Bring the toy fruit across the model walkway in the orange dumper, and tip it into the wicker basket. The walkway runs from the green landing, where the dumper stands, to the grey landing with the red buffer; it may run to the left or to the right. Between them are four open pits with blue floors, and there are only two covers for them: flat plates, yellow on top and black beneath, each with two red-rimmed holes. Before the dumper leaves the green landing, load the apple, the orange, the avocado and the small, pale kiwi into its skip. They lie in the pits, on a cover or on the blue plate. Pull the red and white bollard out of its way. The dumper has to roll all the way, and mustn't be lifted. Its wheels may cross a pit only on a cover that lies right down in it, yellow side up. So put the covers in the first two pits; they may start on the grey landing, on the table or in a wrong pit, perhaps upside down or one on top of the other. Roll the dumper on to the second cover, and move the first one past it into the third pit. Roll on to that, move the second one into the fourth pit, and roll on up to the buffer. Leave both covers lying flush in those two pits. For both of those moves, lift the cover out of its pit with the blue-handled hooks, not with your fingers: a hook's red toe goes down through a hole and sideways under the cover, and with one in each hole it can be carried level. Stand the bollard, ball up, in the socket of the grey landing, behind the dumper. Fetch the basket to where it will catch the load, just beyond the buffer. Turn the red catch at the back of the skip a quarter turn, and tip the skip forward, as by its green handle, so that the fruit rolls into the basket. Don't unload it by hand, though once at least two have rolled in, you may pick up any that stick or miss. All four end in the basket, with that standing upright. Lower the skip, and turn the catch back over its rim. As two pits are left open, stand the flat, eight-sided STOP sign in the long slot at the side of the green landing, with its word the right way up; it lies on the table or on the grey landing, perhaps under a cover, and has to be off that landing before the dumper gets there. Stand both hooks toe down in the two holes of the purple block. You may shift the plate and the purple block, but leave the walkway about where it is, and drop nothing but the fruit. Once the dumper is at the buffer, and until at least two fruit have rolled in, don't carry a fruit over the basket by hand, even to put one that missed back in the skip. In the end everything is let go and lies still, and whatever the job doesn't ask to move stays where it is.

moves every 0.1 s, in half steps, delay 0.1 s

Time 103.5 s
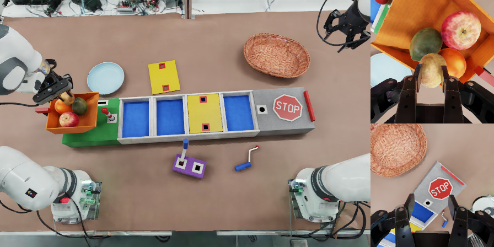C570 R626661383500600499566500425057e641586264 L376693353500600501423501436027e342594244

L568496574498478514500
L572508584494478516500
L574514594496476518500
L556518579496482514500
L558518581498482514500
